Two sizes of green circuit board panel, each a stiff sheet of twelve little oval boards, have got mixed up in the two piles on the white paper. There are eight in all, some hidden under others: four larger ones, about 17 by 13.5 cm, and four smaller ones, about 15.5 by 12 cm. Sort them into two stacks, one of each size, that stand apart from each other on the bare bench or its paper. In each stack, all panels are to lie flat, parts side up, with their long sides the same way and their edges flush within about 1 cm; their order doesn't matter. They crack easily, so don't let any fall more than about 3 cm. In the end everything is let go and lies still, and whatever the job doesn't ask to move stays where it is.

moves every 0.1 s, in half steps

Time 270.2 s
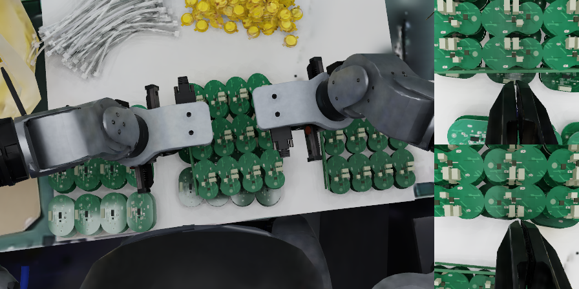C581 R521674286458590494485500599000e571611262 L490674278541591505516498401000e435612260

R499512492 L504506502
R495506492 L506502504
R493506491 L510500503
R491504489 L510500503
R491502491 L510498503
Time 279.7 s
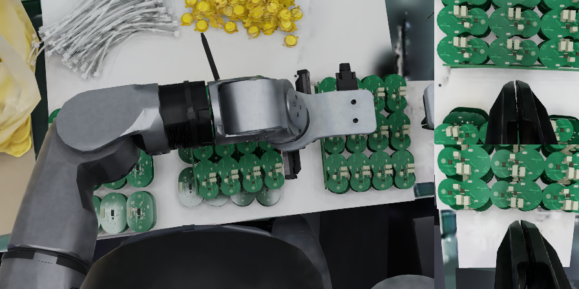C581 R567670285457590496492501600000e579605249 L532670281541591503510499400000e474616272

R468500500 L468500498
R466500502 L468498496
R466502502500496498500 L470498494
R466502502 L470498494500500498500
R466500502 L470496496
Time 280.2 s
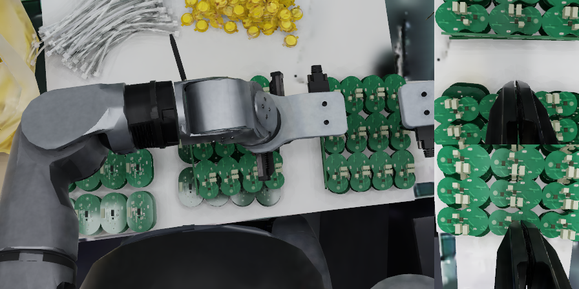C581 R560671285457590495491501600000e580603249 L524671281541591503510499401000e467616272

R470500502 L474496496
R470500502 L476496496
R468500502 L474496496500498498500
R466500504 L470496498
R466500504502496500500 L470496496
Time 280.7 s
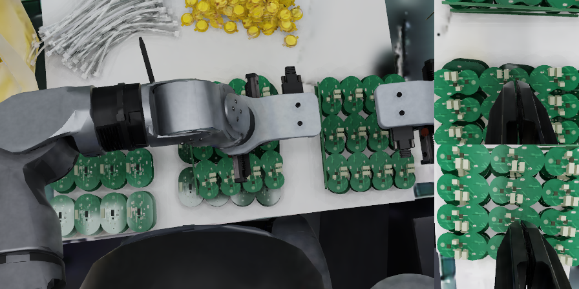C581 R554671285457590495492501600000e579602250 L517671280541591504511499401000e460617271

R464500503 L470496496
R460500501 L470496496
R460500501 L470496496
R466500502 L476498496
R464500503502496500500 L476498498500500498500
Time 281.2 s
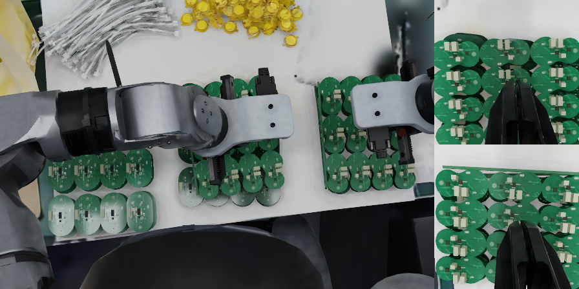C581 R547671285457590495491501600000e579603251 L510671280541591503512498401000e453616270

R462500503 L474498498
R460500503502494500500 L468498500
R462500501 L468498498
R460498503 L468500498502500500500
R460498503 L468500498
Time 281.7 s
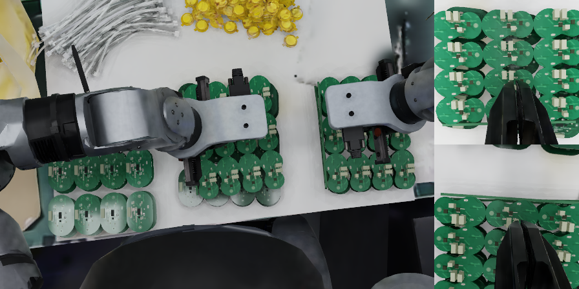C581 R540671285458590494490501599000e578604253 L503671279541591504513498401000e446614268

R460498503 L470500498
R464498503 L474498498500500498500
R466498502502496500500 L476500498
R468498502 L478500498
R468496502 L478500498
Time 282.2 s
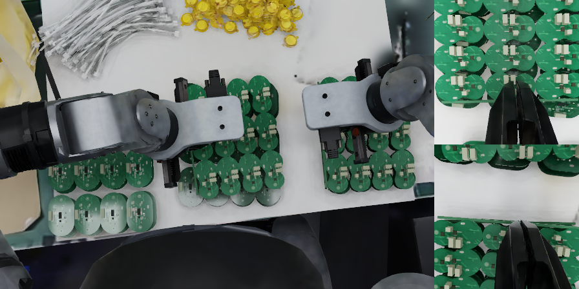C581 R535672285459591494489501599000e576605256 L497671279541591504513498401000e441613265

R470496502 L480498499502500500500
R470496502502496502500 L482500501
R472496502 L484500499
R474496502 L484500499
R476496502 L486500499
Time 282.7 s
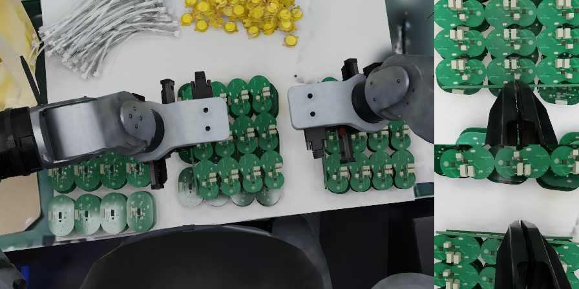C581 R531672285459591494489501599000e575607257 L494671279541591504514498401000e438612263

R476496502 L488500501
R478494502 L488500501
R480494501 L488500501
R480494501502494502500 L490500499
R478494502502494504500 L490500499500498500500
